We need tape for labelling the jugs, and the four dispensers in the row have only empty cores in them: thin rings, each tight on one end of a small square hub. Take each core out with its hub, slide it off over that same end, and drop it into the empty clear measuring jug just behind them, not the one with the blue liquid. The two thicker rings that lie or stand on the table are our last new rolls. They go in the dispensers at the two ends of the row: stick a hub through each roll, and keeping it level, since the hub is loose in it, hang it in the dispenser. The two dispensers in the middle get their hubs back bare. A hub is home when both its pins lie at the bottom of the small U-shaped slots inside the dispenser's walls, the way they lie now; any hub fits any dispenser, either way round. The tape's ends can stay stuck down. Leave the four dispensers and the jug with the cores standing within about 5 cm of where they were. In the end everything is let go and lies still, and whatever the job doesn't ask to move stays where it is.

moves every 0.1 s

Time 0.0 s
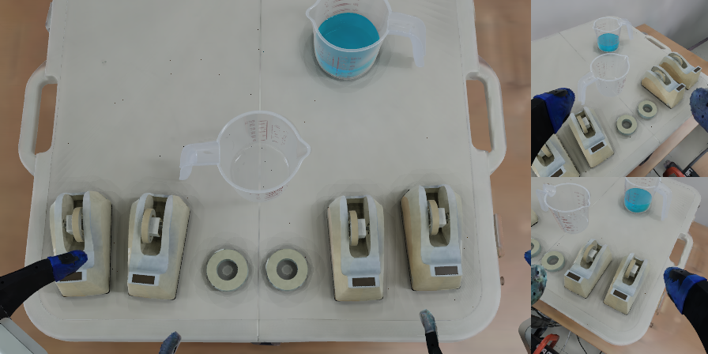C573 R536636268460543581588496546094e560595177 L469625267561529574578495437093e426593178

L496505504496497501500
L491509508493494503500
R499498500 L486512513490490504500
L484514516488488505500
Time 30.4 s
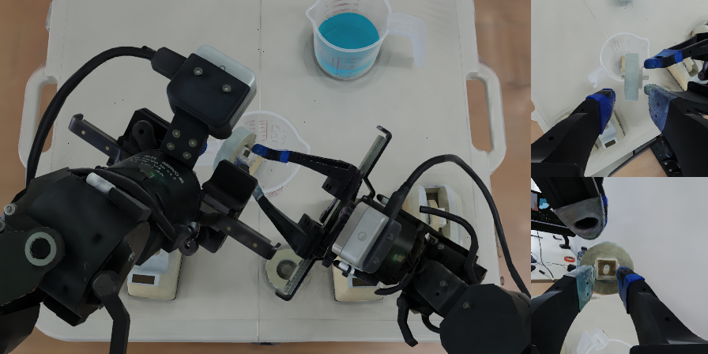C573 R489627292416471546553476581017e554608233 L486623293528582550584504446028e423590244

L503507504
L502503502
hold
L501500500500501500472e503505498
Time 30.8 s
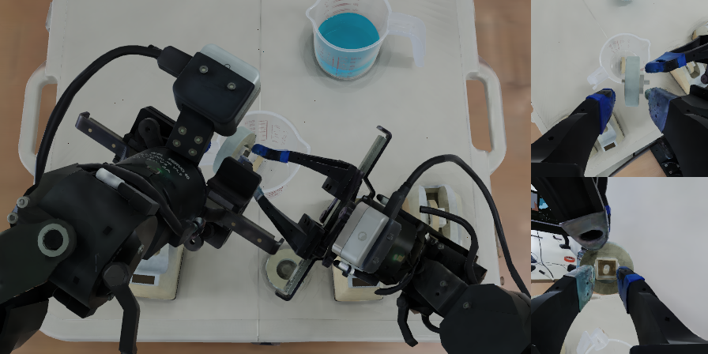C573 R489627292416471546553476581017e554608233 L486625294528582550584505445021e424591244

L501500500500500500472e503505498
L501500500499499500487
L501499500500500500489
L500499500500501500489
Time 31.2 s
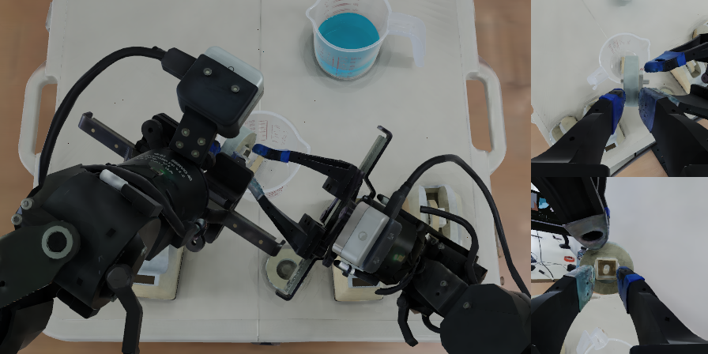C573 R489627292416471546553476581017e554608233 L486625294528582550584505445012e424592244

L500500500500501500489
hold
hold
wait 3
R500499500498500496490 L500498500
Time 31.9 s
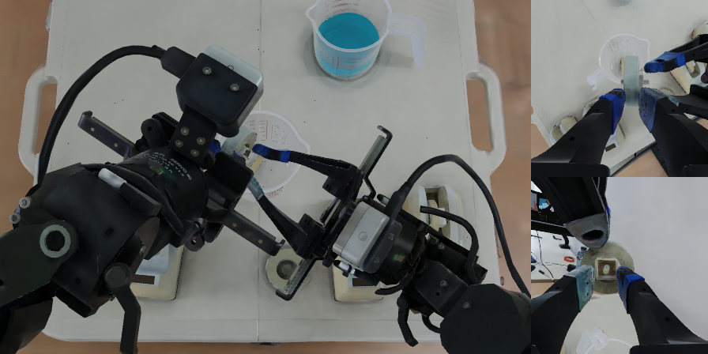C573 R488627292416471546553476581017e554608233 L486625294528582550583505445012e424592244

R500499500496500493490 L500496500
R500497500497500496514 L501496500
R500498500499500499511 L501498500
R501499500500500500507
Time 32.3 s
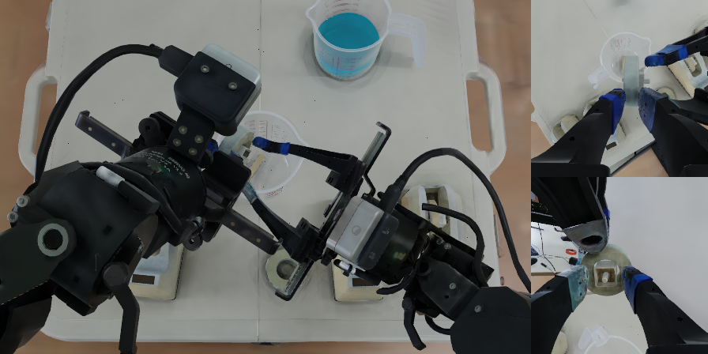C573 R488626292415476547552476582027e557607232 L486625294527583549584505446012e424592244

hold
hold
hold
R506500496
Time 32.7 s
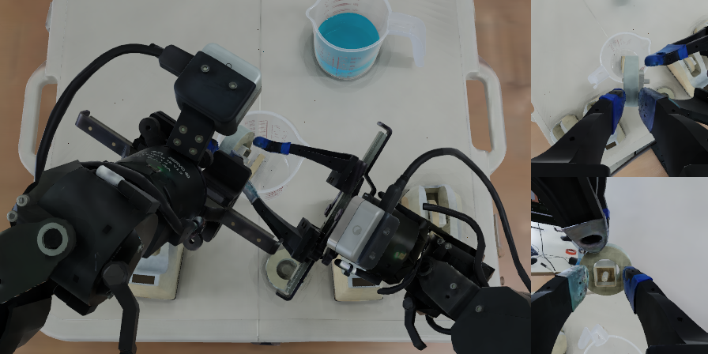C573 R489626292415476547552476582027e558607231 L486625294527583549584505445012e424592244

R512501492
R521503489497502498500 L491505497500496501490
R526504488494504498500 L482510494499492503490
R524508493490508496500 L470517489497487504490
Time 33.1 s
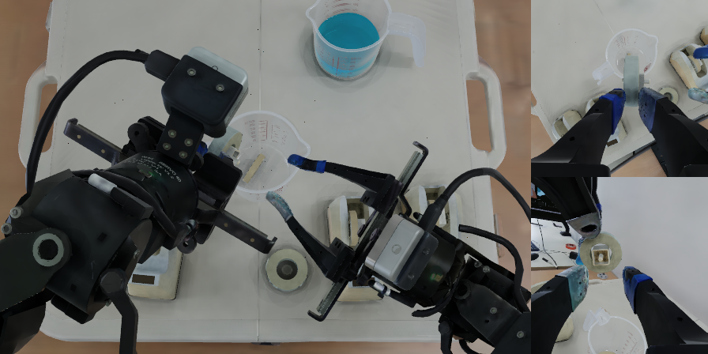C573 R495627289416479550553478582027e563605227 L484625294524583551586506450012e423592243

R519511498486510494500 L463522486496484505490
R516510499485510495500 L460524485495483505490e489509474
R517510500485511495500 L460524485495483504490e491510473
R517511500485511494500 L460524485495482502490
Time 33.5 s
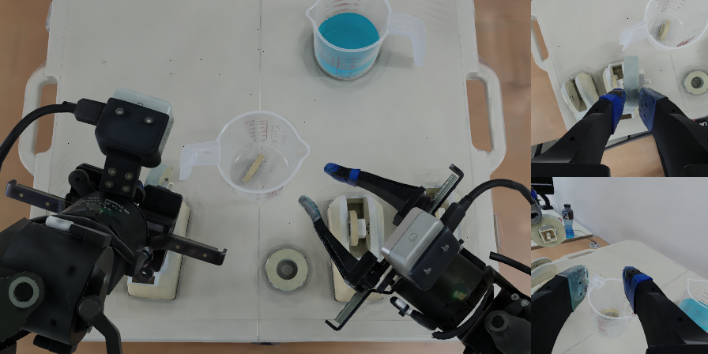C573 R504632289425501566566492575027e571601221 L467635288506587549596508474012e419595233

R516510500486511494500 L459523485495482502490
R516510500486511494500 L458523486495482502490
R516510500485510494500 L458524486495482501490
R517510500485510494500 L461528492496486501490
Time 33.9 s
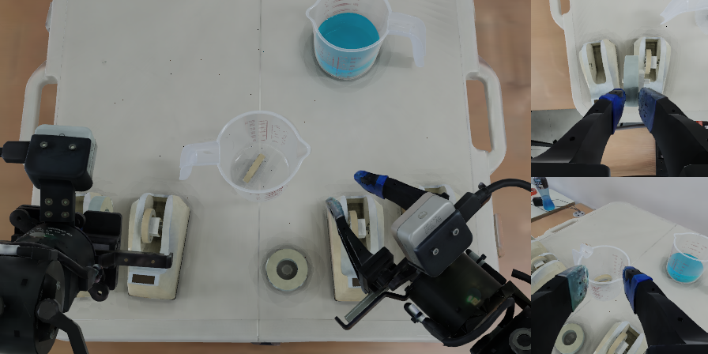C573 R510637289437523574577501564027e575598217 L453644283495590544600507496012e417597223

R517509501486511494500e504496492 L464531498497489501490
R516509500486511495500e503498493 L472531503498493502490e510514485
R516509500486511495500 L479530506498497502490e515518489
R517510501485511494500 L490523504
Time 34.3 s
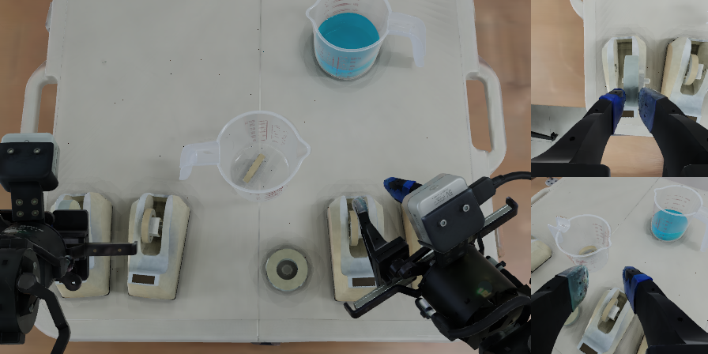C573 R517642289452545575586507550027e576596215 L443655285490591541600509503012e419601218

R517509502486511494500 L491515502
R516508502486511494500 L494507501
R516508503486511495500 L497503500
R516507504487511495500 Le507507495
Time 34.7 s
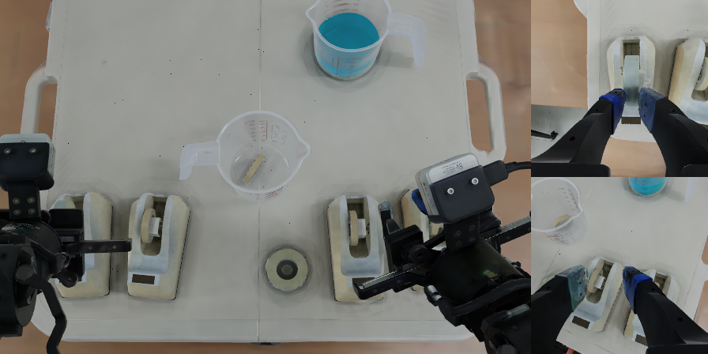C573 R523646289467563570593509536027e576596216 L441657286490591541599510504012e420602218

R516508503486511494500 Le508508494
R515507503486511495500 L500502497
R514507504487511495500 L498502498
R516510504486512494500 L498501498
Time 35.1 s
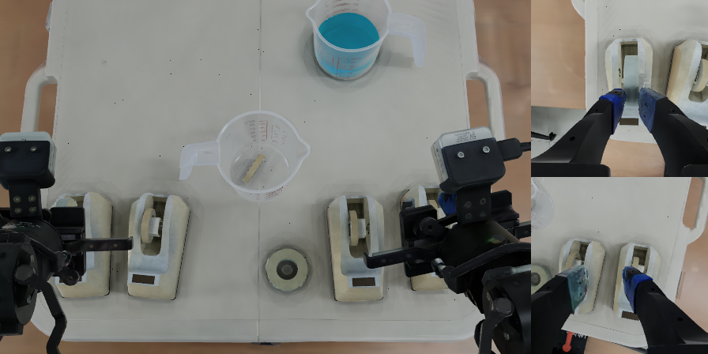C573 R531650289485581557598506517027e574597221 L441657286491591541600509504012e422604217

R516513503486512494500 L499501499
R514520503487510495500e485512510 Le507506495
R513527503488509495500e482515508 Le508507495
R507524502493506498495
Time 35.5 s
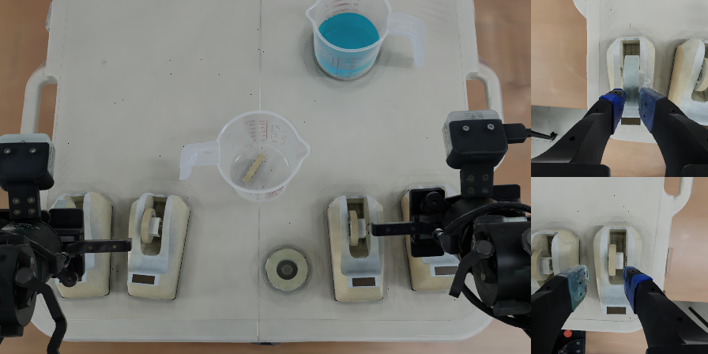C573 R536658290498590543600501502026e570600226 L441658286490591541599509504012e424605216

R502518500497502500495
R501509500
R501504500
hold
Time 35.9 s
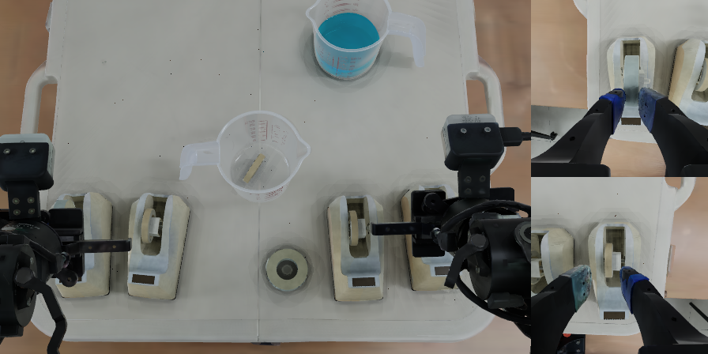C573 R537661290499591542600501502022e568601226 L441658286490591541599509504012e424605216

hold
hold
hold
hold
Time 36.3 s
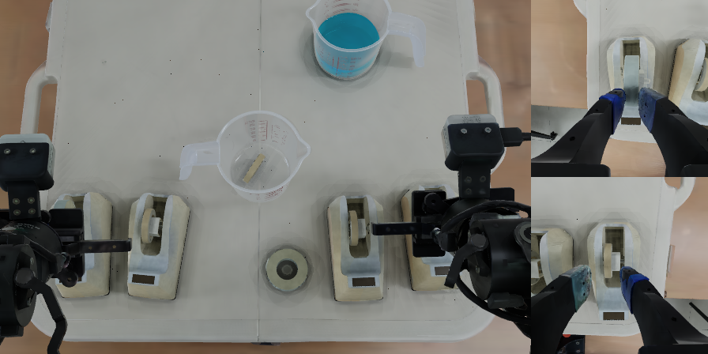C573 R537661290499591542600501501022e568601226 L441658286490591541599509504012e424606215

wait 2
L498505499
L497509499
L497509499
L497507500
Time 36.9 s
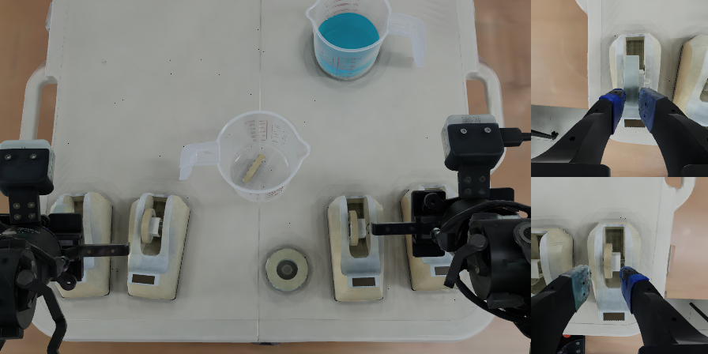C573 R537661290499591542600501501022e568602226 L440661286489591541599510504011e425606215

L497506501
L498507501
L499505502
L498504502
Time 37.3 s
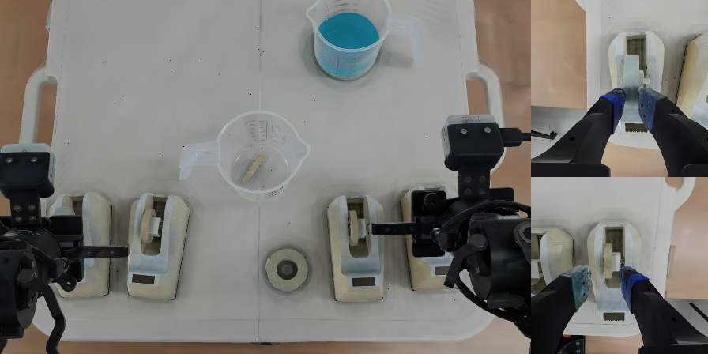C573 R537661290499591542600501501022e568602226 L439663286490591540599509504011e425607215

L498503503e505503499
L499502502e505503499
hold
hold
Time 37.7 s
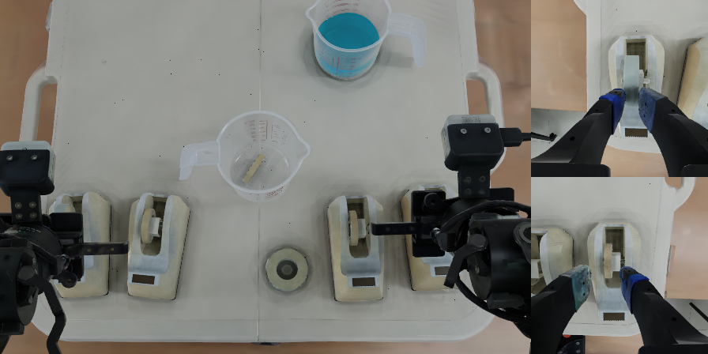C573 R537661290499591542600501501022e568602226 L439664287490591541599509504011e427607215

hold
L499502502
L499504503
L499505503
L499505504
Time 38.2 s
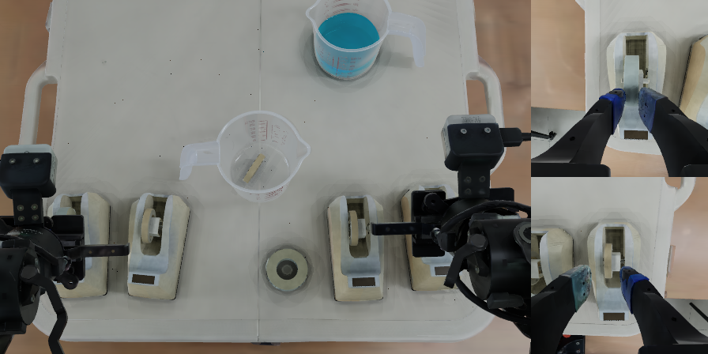C573 R537661290499591542600501501022e568602226 L439666286490591540599509504011e427608215

L499505504
L500505503
L500504502
L500504502
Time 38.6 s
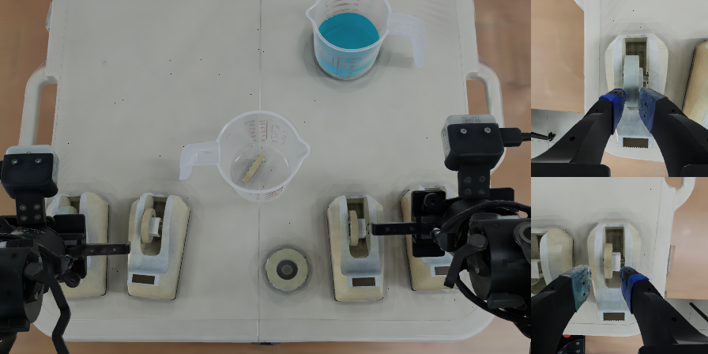C573 R537661290499591542600501501022e568602226 L438668287490591540599509505011e428608215

L500503502
L500502501
hold
hold
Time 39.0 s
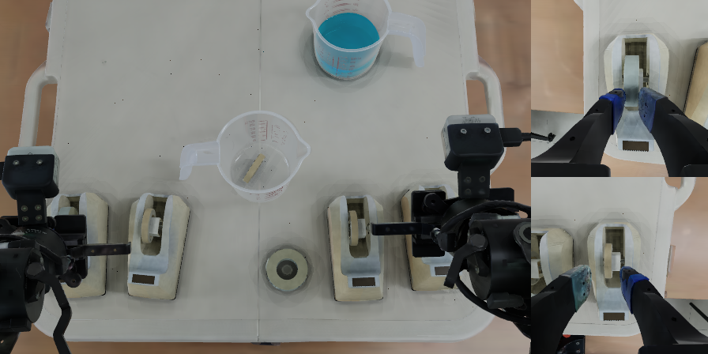C573 R537661290499591542600501501022e568602226 L438669287490591540599509505011e428609216

hold
hold
R499506499 L501500501500501500514
R499512498 L501500501500500500511
R499514497 L500493501500500500508
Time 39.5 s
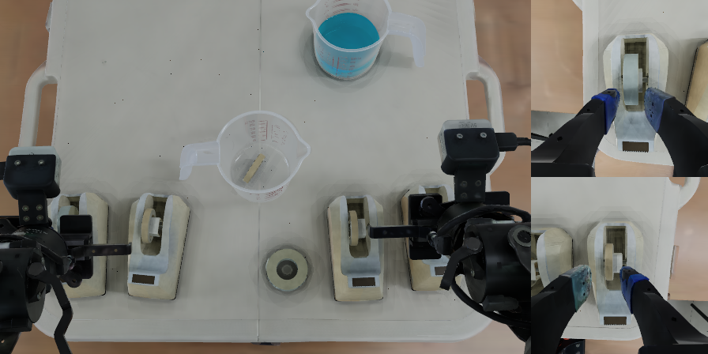C573 R537664290498591542600501501022e567602226 L438669287490591540599509504021e428608216

R500512498 L501486501
R500508500 L501475502
R500506500 L498468502
R500503500e495505496 L498477503
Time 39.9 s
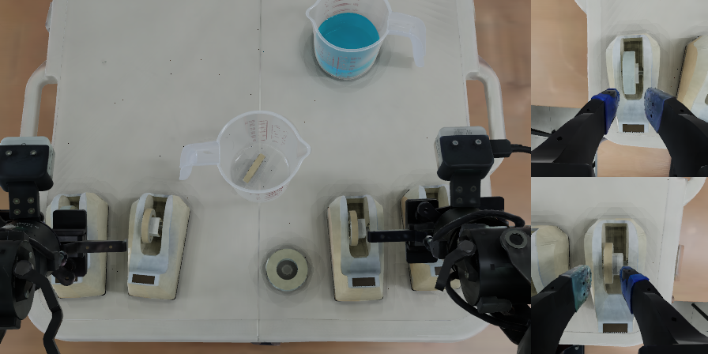C573 R537667290498591542600501501022e566603226 L439662287490592539600509503021e426607216

R500502500e495505496 L499490503
R500501499500500500478 L499497501
R501501499499500500478 L499498500
R500500500499500500492 L499498500
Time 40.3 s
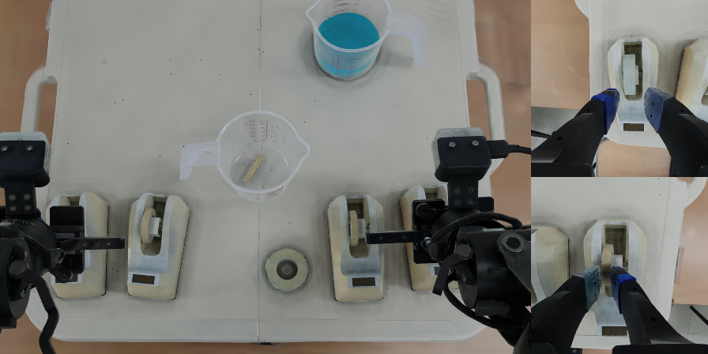C573 R537668290499590543600500503007e565605225 L439660287490591540600509503021e425607216

R501499500500500500494
R501500500500500500494
R500499500500500500494
R500500500
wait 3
R501495501 L500488501
R501491501 L500476501
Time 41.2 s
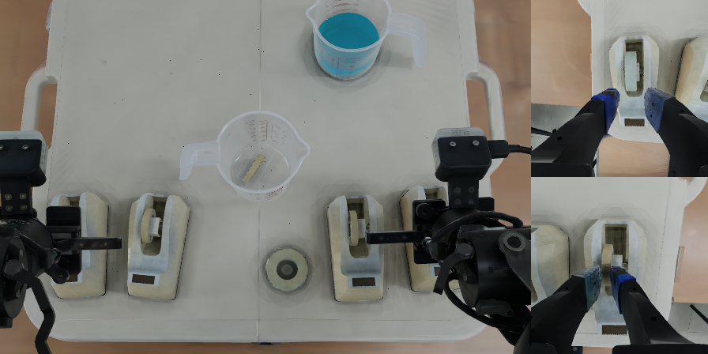C573 R536667290498591542600501503007e565604225 L439657286490592539599510504021e425606216

R502479502 L507467506500504499500
R504469502 L514465509499507498500
R500462505503498495494 L517472512499509498500
R494460505505495491494e502496505 L518480512498510498500
